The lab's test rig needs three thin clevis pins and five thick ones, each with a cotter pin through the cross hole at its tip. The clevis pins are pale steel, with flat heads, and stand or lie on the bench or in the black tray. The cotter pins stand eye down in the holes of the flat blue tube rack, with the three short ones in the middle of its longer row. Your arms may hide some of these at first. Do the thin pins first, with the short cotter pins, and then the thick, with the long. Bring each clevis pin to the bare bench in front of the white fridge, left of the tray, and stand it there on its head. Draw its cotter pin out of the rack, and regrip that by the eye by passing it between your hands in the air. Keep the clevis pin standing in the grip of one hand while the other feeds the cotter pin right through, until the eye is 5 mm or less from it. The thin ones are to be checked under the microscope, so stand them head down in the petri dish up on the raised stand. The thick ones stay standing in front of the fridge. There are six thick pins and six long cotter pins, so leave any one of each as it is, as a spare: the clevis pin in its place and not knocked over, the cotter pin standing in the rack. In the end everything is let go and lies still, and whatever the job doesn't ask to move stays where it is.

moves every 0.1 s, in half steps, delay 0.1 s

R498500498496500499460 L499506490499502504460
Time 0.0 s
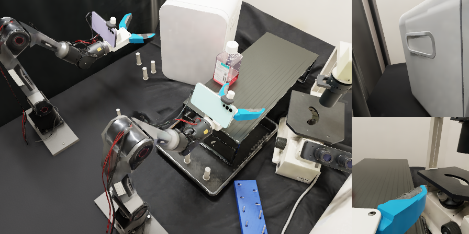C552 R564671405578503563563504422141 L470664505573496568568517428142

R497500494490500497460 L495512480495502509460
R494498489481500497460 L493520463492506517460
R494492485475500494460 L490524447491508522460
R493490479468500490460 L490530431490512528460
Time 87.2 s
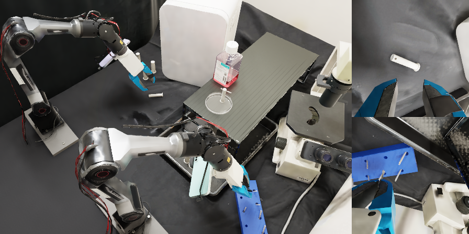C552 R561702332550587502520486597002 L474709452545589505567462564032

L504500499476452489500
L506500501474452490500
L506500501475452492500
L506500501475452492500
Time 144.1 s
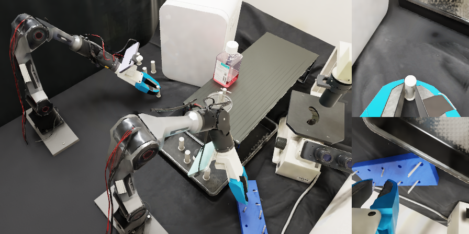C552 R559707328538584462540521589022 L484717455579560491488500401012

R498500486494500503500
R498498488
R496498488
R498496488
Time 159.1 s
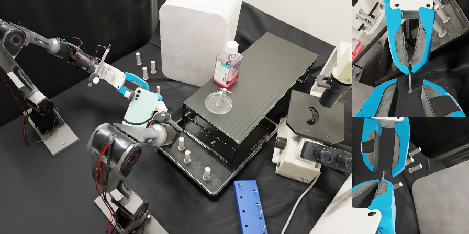C552 R478695425474539588548426547002 L475692428587537467450569448030

L503504508
L503504508
L503502508
L503500506
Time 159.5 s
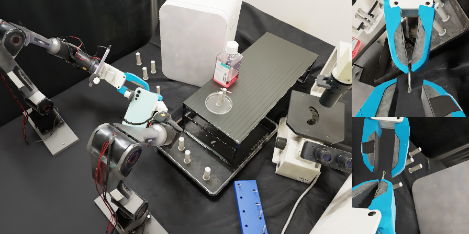C552 R478695425474539588548426547002 L475693429587538467450570448030

hold
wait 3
L496502501
L494504503
L494504503
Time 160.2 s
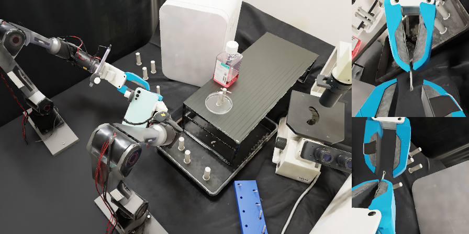C552 R478695425474539588548426547002 L475693429587538468450570449030

L496504499
L496502499
L495502497
L496502499
L496502499
L495502497
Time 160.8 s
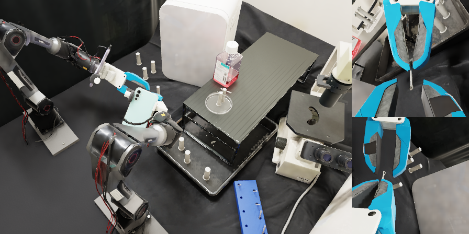C552 R478695425474539588548426547002 L475693430587538468450570450030

L497502494
L497500494
L497500494
L497500494
L499500496
hold
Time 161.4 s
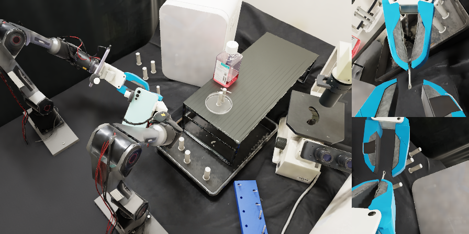C552 R478695425474539588548426547002 L475693429587538467450570449030

hold
hold
L504498497500500500470
L506496497500500500470
L506496499500500500485
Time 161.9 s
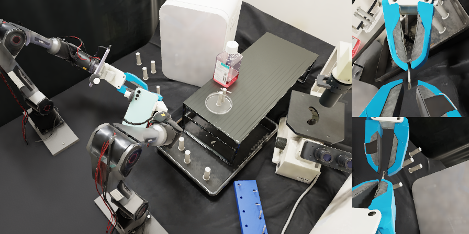C552 R478695425474539588548426547002 L475693429587538467450570449003

L504496499
L504496499
L504496499
L504496499
L504496499
L504496499
L504496501
L504496501
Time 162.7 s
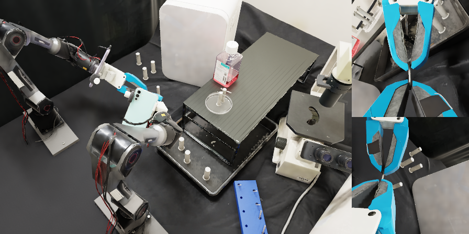C552 R478695425474540588548426547002 L475694429586539467450570449003

L502496502
L502496500
L502496500
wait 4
R498498500500498500527
R498498500500498500527
R498500500500500500518
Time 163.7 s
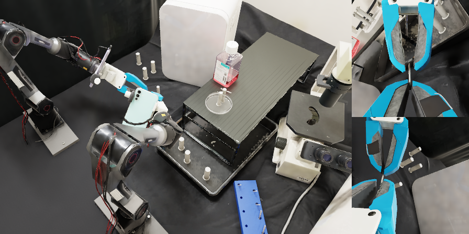C552 R478695425474539588548426547025 L475693429586538467450570450003

L499500504
L499500504
R504502499 L499500504
R504502499 L499500504
R510498488
R517494475498504502500
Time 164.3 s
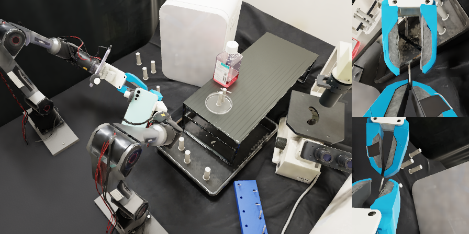C552 R478695425474539588548426547027 L475693428586538467450570450003

R522504485500508512500 L499504504496496503498
R520514499501510520500 L497508507494492503498
R516532528500512528500 L494512513489486506498
R519542550499518535500 L492516517485482508498
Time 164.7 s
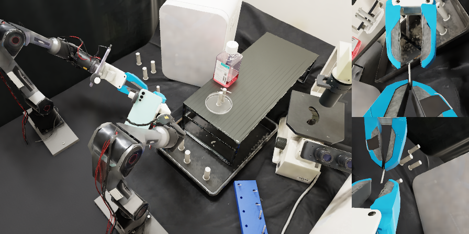C552 R481697424475538589556431545027 L476692429587537468451569447003

R518542556496522539500 L489524524477476511498
R514530557496522539500 L486528528473472512498
R511520551496522541500 L485532535469466513498
R509518547494522543500 L483532537469464513498
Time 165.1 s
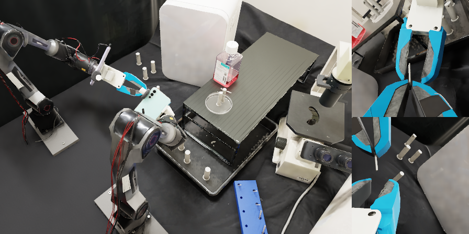C552 R483706432478537590575447540027 L474694432589537474456559432003

R506516544492522544500 L483534539468464513498
R504514542492522544500 L483534539468464513498
R503516538492522544500 L483536537468464513498
R505522538490522544500 L483538537466464513498
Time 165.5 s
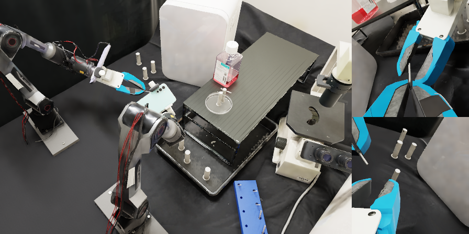C552 R483709438480537591589468532027 L472697438591538485468543416003

R507526537490522542500 L481538537465464511498
R507526537492522540500 L481540537465464511498
R505528536493518535500 L481540539465466511498
R503528534494516531500 L483542539465466511498
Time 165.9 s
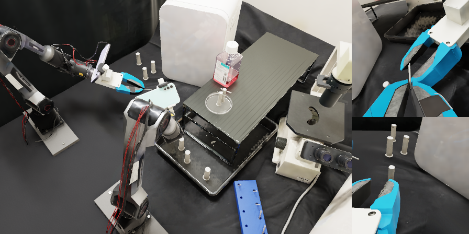C552 R483715444483538591597490523027 L470701444592539495483526405003

R503528532497512523500 L485544537465466509498
R500522528498508514500 L484548531469470509498
R499512520501506510500 L485544520477478509498
R500500512503504506500 L488542512481484509498
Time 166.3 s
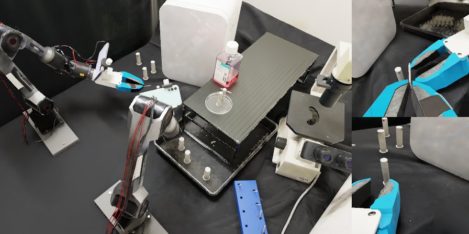C552 R483721447484540590598499518027 L469704450591540504500511401003

R501492508 L491540505483488509498
R501488506 L491542505483488509498
R499490506 L492538501487492508498
R499490506 L492538499489494508498
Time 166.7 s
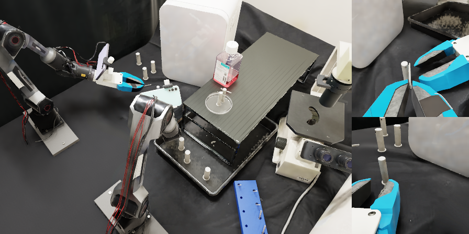C552 R483721448485540590599500517027 L469707453591541507506504400003

R499490504 L494538499491494507498
R500494502 L496540499493496507498
L495536495495498507498
L495530493497500507498
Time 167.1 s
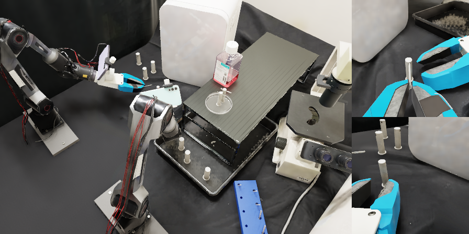C552 R483720448484539591599501517027 L469710454590543509509501400003

L494524489497500507498
L494522487497502507498
L492522487497502507498
L490522489497500507498
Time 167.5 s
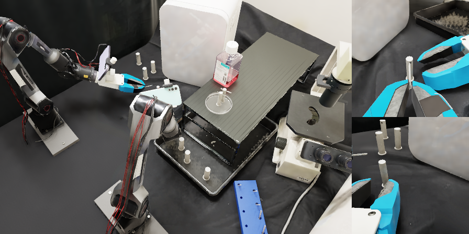C552 R483720448484538591599501517027 L469710454590543509510501400003

L492522489497502507498
L495516493
L497508496
L498504498
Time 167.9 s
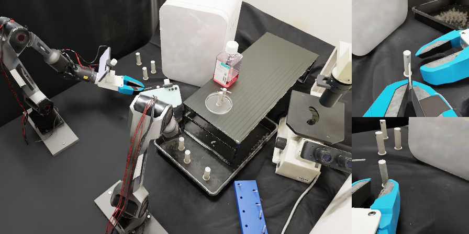C552 R483720448484538591599501517027 L468712453589545508509500400003

hold
hold
hold
hold
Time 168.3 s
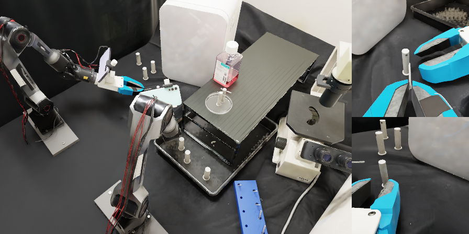C552 R483720448484538591599501517027 L468713452589546508508500400003

hold
R497502510 L504500501
R495506519 L508500501
R496510525 L510500503
R496514525 L513498504
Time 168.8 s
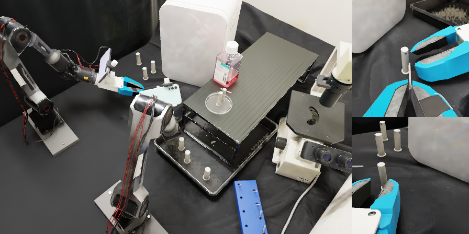C552 R482720451484537591599501517027 L468714452588546507508499400003

R499516520 L511496506
R500516516 L511492508
R501514508 L509492509
R501514508 L509492509
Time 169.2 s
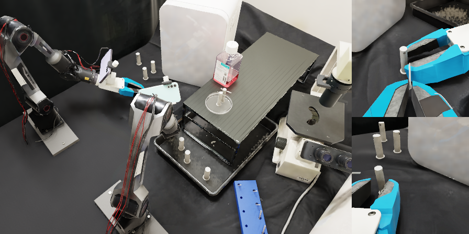C552 R481721454484537591599501517027 L469714452588546507509498400003

R500512512 L507492509
R500514514 L507492507
R499512510 L505494507
R501512504 L503496504
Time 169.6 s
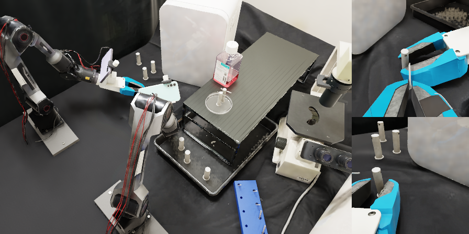C552 R481722456484537591599501517027 L470714453589546507509499400003

R502510500
R504508497
R504508497
R504508499
R502508500
R502504500
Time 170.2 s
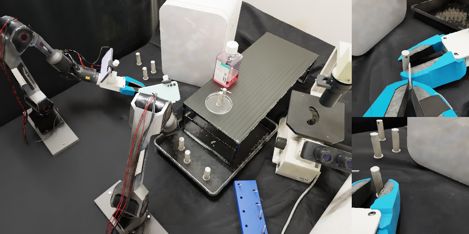C552 R481723456484538591599501517027 L470713453589545508509500400003

hold
hold
hold
hold
R500500500500500500472 L502500500
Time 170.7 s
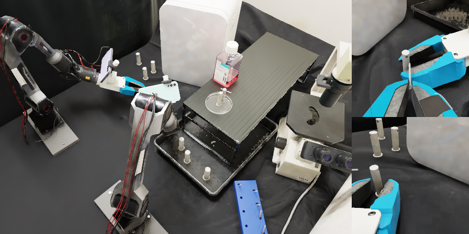C552 R481723456484539591599501517027 L470714453589546508509500400003

R500500500500500500472 L506500501
R500500500500500500486 L508498501
R500500500500500500489 L508500503
R500500500500500500489 L508502503
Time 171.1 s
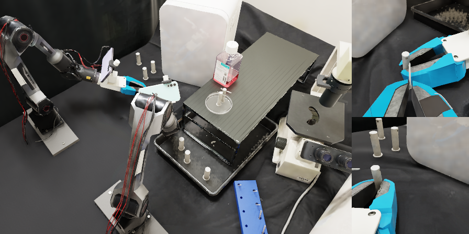C552 R481723456484539591599501517011 L471713453589545508508500400003

R500500500500500500489 L508504503
L508504503
L507504503
L502506502
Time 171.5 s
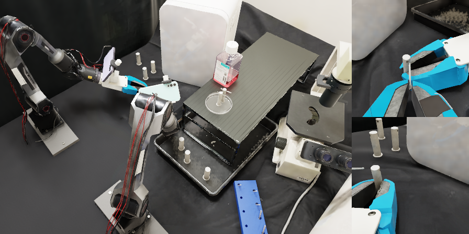C552 R481723456484539591599501517011 L473713454589545508508501400003

L500506500
L500504498
L500504498
L500504498
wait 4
L502502502
L507504503
L509502505
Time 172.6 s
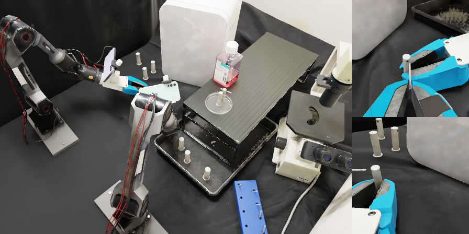C552 R481723456484539591599501517011 L473714453589546507509500400003

L509500505
L507498505
L507498503
L505498503
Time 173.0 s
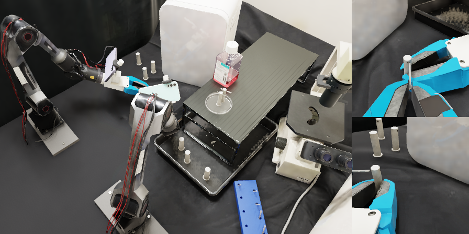C552 R481723456484539591599501517011 L474714454589546508509499400003

L503500504
L503500504
L503500504
L503498506
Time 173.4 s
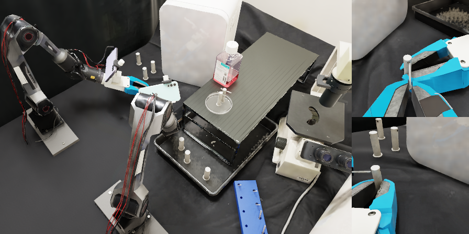C552 R481723456485539591599501516011 L474715454589546507509499400003

L503498506
L503498506
L501498506
L501498506
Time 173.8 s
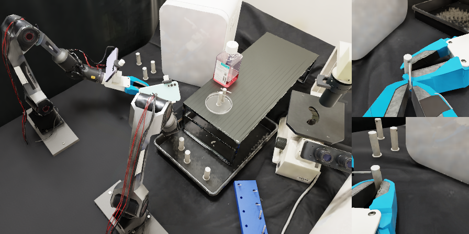C552 R482723456485539591599501516011 L474715454588546507509499400003

L503498506
L503498504
L502496502
L500496502
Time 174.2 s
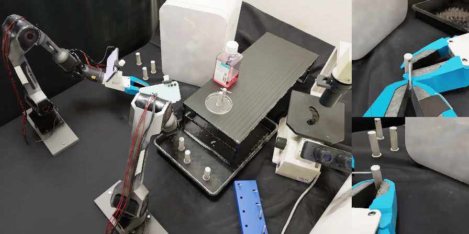C552 R482723456485539591599501516011 L475715454588546507508499400003

L500496502
L502496502
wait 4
L498498498
L493498497
L489498494
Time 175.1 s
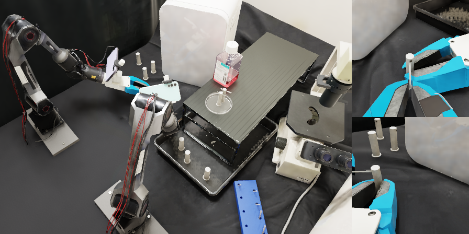C552 R482723456485539591599501516011 L475715455589546508509500400003

L486500490
L482502486
L480504485
L479502483
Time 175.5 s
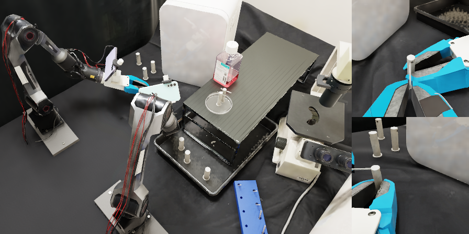C552 R481723456485539591599501516011 L473714455589545508509500400003

L481500481
L485500480
L487500482
L490502485
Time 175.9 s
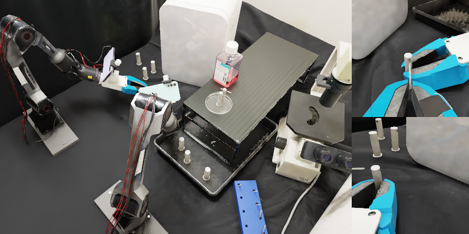C552 R481723456485539591599501516011 L472713454589545508509501400003

L490504487
L490508487
L490508487
L490508487
L490508489
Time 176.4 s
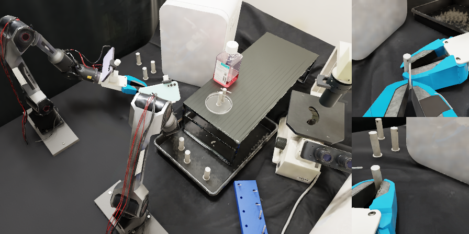C552 R481723456485539591599501516011 L472713454589544508508501400003

L493508491
L495506495
L498504498
hold
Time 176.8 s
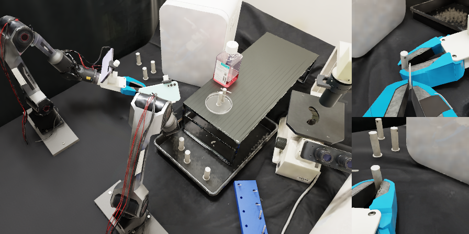C552 R481723456485539591599501516011 L471713452589545507508500400003

hold
L501502504
L503502504
L505502505
L507502509
L511500508
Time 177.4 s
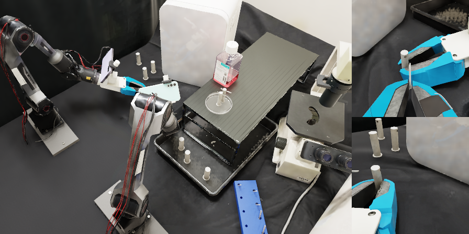C552 R481723456485539591599501516011 L471714453589545508509500400003

L516500510
L515502508
L514502510
L509502509
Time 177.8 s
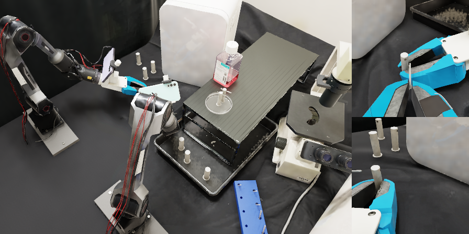C552 R481723456485539591599501516011 L472713453589545507508500400003

L507502509
L505502507
L505502507
L505502507
L505502507
L503500504
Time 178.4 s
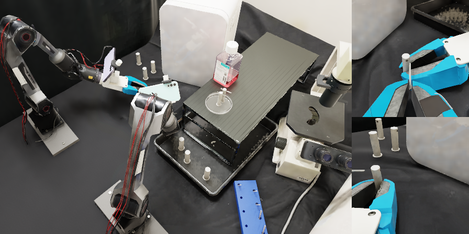C552 R481723456485539591599501516011 L473714454589545508508500400003

L502500502
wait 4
L502500500
L506498501
L508498503
L508498503
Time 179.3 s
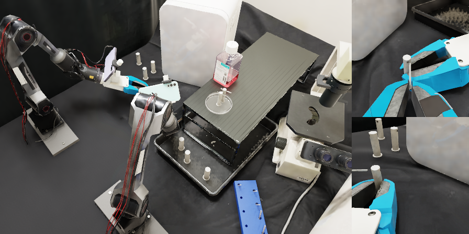C552 R481723456485539591599501516011 L474713454589545508508500400003

L507500503
L504500501
hold
L503500504
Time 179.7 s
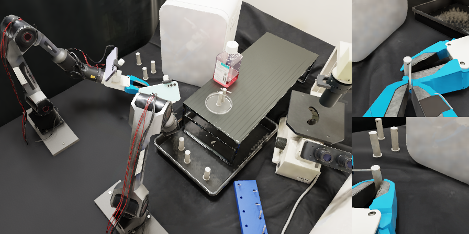C552 R481723456485539591599501516011 L474714454589546508509500400003

hold
L503500504
L503498504
L501498504
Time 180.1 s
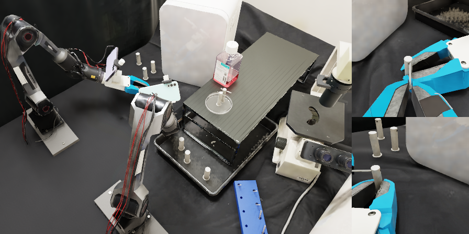C552 R482723456485539591599501516011 L475714455589546508509500400003

L501500504
L501500504
L503500504
hold
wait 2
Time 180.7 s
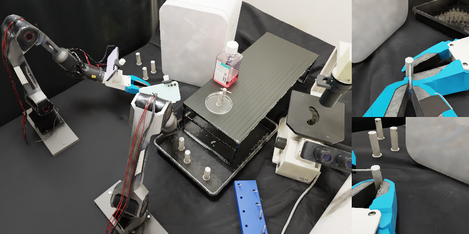C552 R482723456485539591599501516011 L475714455589546507508500400003

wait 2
L500500498497492505498
L499498496491486509498
L498498498488480514498
L498498498486476516498
L500498498486476518498
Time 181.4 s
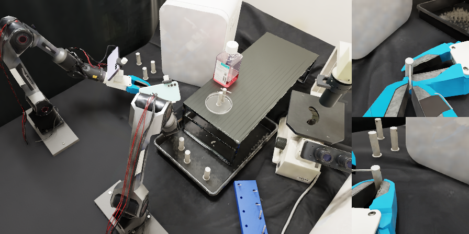C552 R482723456485539591599501516011 L476714454585551512517496401003

L500498498486476518498
L497498496486476518498
L495498497486476518498
L498498500490482514498
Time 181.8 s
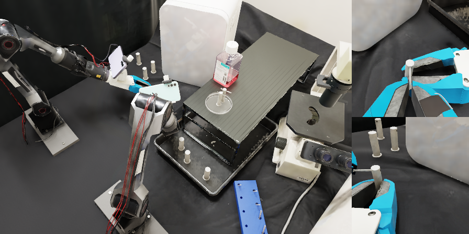C552 R482723456485539591599501516011 L476713454578560518529491405003

L501500504495490507498
L505502505
L509500505
L513500508
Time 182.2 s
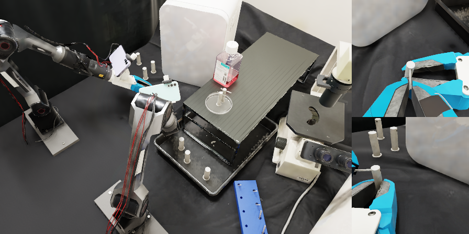C552 R482723456485539591599501516011 L477713454576562520534489406003

L515500508
L509502507
L509502505
L511502505
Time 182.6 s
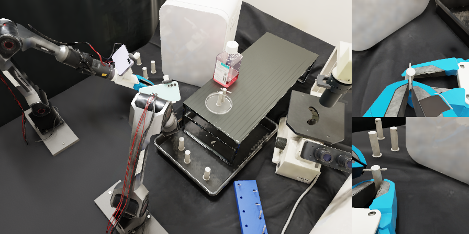C552 R482723456485539591599501516011 L480713455576562520534489407003

L511500505
L509502505
L505502503
hold
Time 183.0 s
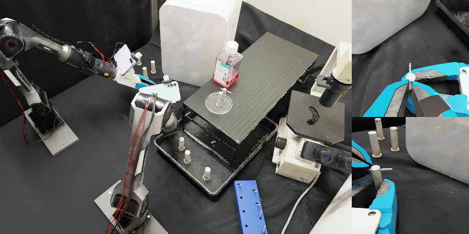C552 R482723456485539591599501516011 L482713455576562520534489407003

hold
hold
L500502502500500502514
L500502502500500502512
